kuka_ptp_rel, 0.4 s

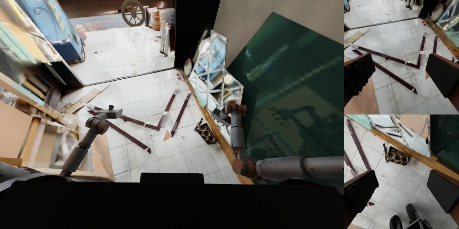R joints -80 102 116 -87 -22 75 30, 618 -370 557, 23 -20 -95, -66 -75 0, 72. L joints -81 -91 93 -101 13 46 -20, 665 439 622, 75 -2 -66, -1 -100 3, 72. Torso joints 426. Base. Camera 157 1 1370, 54 1 -84, 1 -100 0

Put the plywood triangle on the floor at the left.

L: GRIP(71.3)
SET_base({forward 19.8, left 0.1, turn_left -1.55})
